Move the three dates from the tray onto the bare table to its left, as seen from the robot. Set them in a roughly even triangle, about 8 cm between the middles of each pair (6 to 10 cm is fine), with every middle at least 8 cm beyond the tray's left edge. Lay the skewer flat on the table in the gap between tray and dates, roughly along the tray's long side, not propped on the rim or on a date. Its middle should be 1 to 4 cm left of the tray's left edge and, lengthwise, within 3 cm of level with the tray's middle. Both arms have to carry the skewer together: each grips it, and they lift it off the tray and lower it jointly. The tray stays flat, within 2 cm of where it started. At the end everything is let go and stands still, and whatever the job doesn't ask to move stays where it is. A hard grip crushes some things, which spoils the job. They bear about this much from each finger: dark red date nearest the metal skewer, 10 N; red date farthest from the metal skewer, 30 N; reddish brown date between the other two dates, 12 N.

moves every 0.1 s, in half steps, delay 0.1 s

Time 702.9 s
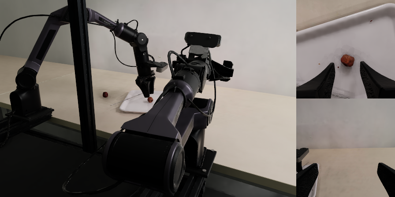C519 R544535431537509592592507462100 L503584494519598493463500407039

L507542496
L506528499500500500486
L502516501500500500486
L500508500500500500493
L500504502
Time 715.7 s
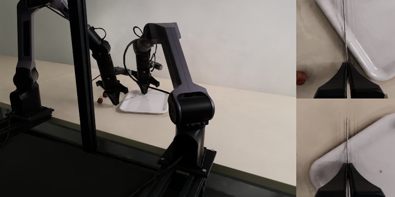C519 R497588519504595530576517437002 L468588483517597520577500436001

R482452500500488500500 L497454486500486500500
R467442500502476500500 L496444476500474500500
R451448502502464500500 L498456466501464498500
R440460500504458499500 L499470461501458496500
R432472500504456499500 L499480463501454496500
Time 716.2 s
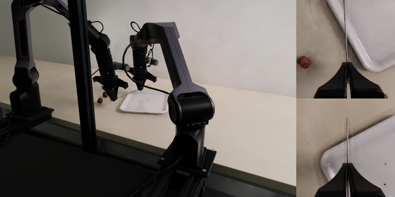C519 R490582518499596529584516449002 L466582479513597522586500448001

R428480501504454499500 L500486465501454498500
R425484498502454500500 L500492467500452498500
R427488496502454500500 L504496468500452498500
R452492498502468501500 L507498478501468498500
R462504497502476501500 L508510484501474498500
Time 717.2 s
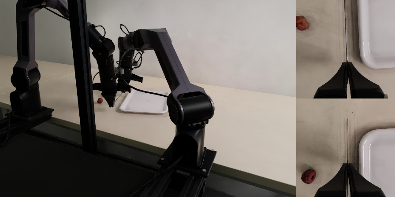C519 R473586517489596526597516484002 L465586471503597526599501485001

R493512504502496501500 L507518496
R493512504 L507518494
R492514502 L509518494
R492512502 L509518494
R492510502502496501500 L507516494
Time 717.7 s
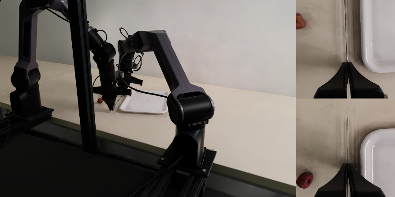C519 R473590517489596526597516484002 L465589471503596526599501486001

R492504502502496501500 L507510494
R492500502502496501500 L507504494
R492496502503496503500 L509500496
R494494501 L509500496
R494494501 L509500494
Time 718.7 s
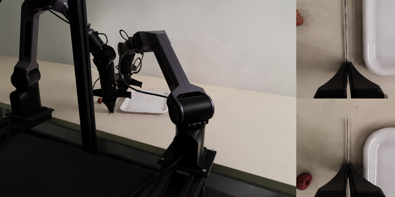C519 R472591517487596527598517486002 L464591471502596527599501487001

R500496502 L506498499
R500496502 L506498499
R500496502 L504498499
R501496504 L504498499
R501496504 L504498499
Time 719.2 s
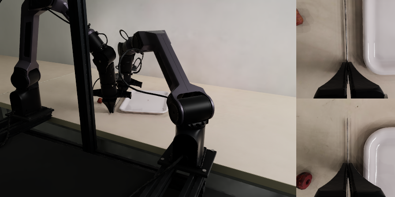C519 R472591517487595527598517486002 L465591471503596527599501487001

R500496502 L504498499
R500496502
R500496502
hold
R500498502502500500514 L502498500500500498513
R499496502502500500513 L502498500500500498513
R500498498500500498507 L499500502500500500508
R497506488 L498500507
R495508489 L496500507
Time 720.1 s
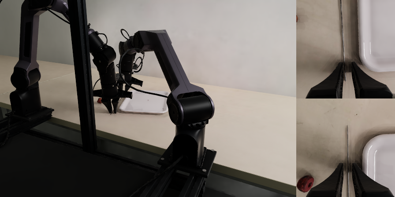C519 R472590519486594530597519486014 L466591470504596526599499486013

R495508487495498497500 L496500507
R497490486 L495480503
R500474485 L494462500
R508444484501500498526 L489436497506498500527
R513418484508500498526 L484416496510498500527
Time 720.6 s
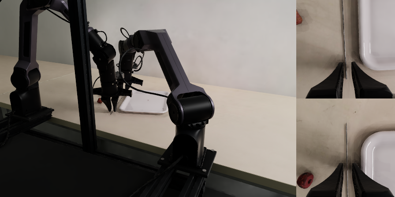C519 R473584517487595529598517486033 L465585470504596527599500487032

R522410482511502495513 L470410495515498500514
R532414478513502495500 L458410496516498500500
R539430476509502496500 L451422500516498500500
R540442478509502496500 L449434502516500500500
R529466491508502498500 L462460505511500501500
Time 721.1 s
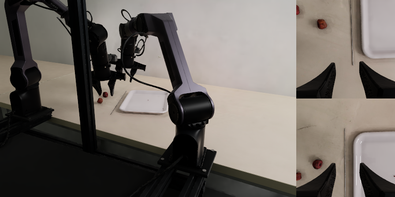C519 R478568513490593535598516487040 L459569468505594535599500487040

R518486500 L475482506507500502500
R509500504 L487496505
R505506503 L491500504
R505504503 L491500504
R505502505 L491500504
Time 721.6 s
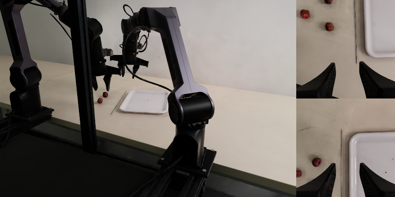C519 R479566512491592537598515487040 L457567468504593537599500487040

R505500503 L493498504
R503500503 L497498503
hold
hold
hold
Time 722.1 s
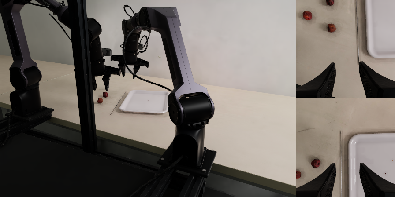C519 R480566513491592538598516487040 L456567469504592538599501487040

hold
hold
hold
hold
hold
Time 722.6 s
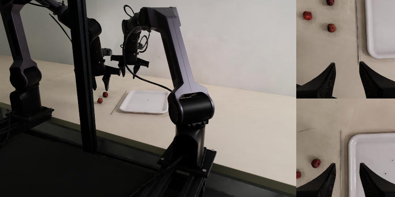C519 R480566513491592538598516487040 L456567469504592538599501487040

hold
hold
hold
hold
hold
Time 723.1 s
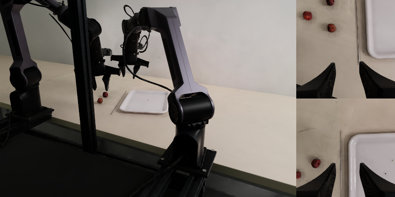C519 R480566513491592538598516487040 L456567469504592538599501487040

done
